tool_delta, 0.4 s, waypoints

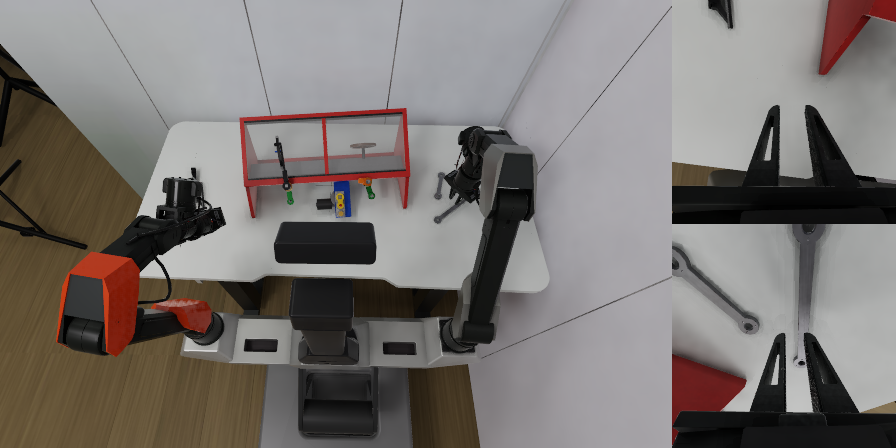R 326 850 549, -2 100 4, 59 4 -81, 15. L -324 768 442, 1 78 62, 97 -17 19, 21. Camera 892, -1 87 48, 100 2 0

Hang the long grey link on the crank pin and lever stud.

R509507501496500498499 L500500500500500500499
